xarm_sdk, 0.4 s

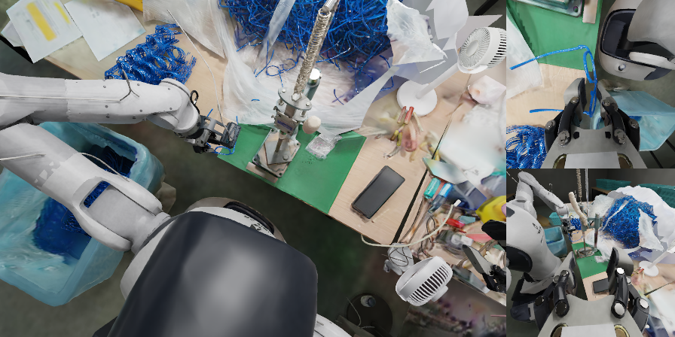R 338 -320 439, 26 96 -8, 97 -26 0, 59. L 253 251 97, 4 -33 -94, -96 -29 7, 16. Camera 134 13 921, 16 11 -98, 57 -82 0
right.set_servo_cartesian([338.0, -319.9, 439.1, -179.7, -85.2, 74.6])
right.set_gripper_position(399)
left.set_servo_cartesian([253.4, 251.3, 96.8, 176.0, -19.3, -72.0])
left.set_gripper_position(110)

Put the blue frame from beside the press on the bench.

right.set_servo_cartesian([338.2, -319.9, 439.0, -179.7, -85.2, 74.5])
right.set_gripper_position(401)
left.set_servo_cartesian([290.6, 355.0, 83.0, 180.9, -23.1, -79.4])
left.set_gripper_position(0)
